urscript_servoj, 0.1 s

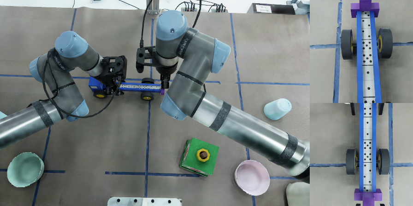R joints 38 -37 76 -91 116 -28, 544 -60 106, 0 0 -100, 100 -2 0, 30. L joints -41 -131 -68 -132 -125 19, 545 116 41, 0 -35 -94, -100 1 -1, 49. Camera 195 -22 807, 35 0 -94, 2 -100 1
servoj([0.6675, -0.6525, 1.3188, -1.5819, 2.0193, -0.4969]) # right
rq_move(167) # right
servoj([-0.7094, -2.2858, -1.1906, -2.3002, -2.1890, 0.3396]) # left
rq_move(112) # left

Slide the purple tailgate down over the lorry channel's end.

servoj([0.6669, -0.6527, 1.3179, -1.5814, 2.0190, -0.4966]) # right
servoj([-0.7264, -2.2649, -1.2498, -2.2579, -2.2026, 0.3492]) # left
rq_move(114) # left
